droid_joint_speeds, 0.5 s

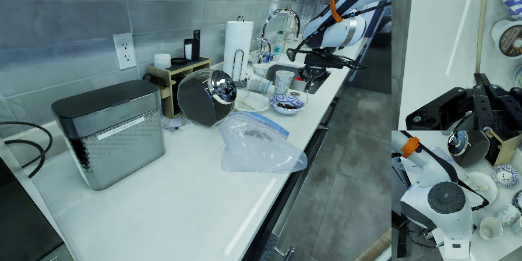R joints -8 28 -19 -105 9 143 21, 620 -311 75, 14 -13 -98, 79 61 3, 4. Camera 89 559 400, 74 -38 -55, -46 -89 0

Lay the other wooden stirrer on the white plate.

[0.22, -0.17, -0.11, 0.19, -0.11, -0.39, 0.22, 1.00]
